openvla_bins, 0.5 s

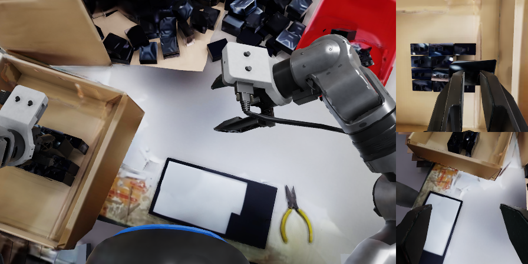R 32 -39 514, -76 27 59, -4 -93 36, 66. L -269 13 608, 9 -7 99, 95 31 -6, 14. Camera 753, 0 -33 -94

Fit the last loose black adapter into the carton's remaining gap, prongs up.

128 128 128 128 128 128 209 128 129 135 129 132 128 0
